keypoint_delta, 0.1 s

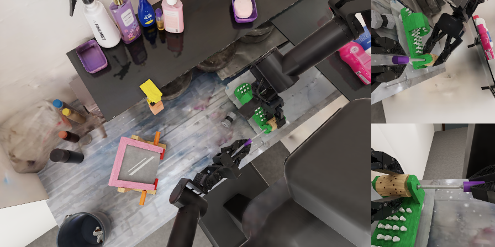R 381 882 202, 44 80 -41, -46 59 67, 44. L 250 885 113, 74 30 60, 55 26 -80, 18. Camera 950, 0 98 22, 100 0 0

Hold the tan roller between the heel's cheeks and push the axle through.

R500503499480526529520474471 L500500500490496514509505486
